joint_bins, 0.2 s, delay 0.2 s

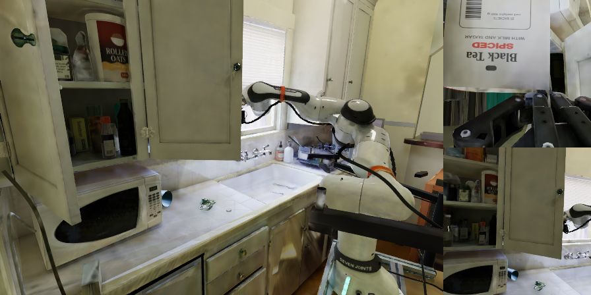R joints 87 -55 -77 -101 -14 139 -46, 697 -103 493, 65 60 -47, -67 74 1, 3. Camera 1 806 632, 53 -81 -24, -84 -55 0

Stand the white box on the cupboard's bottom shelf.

128 129 128 128 128 128 128 80
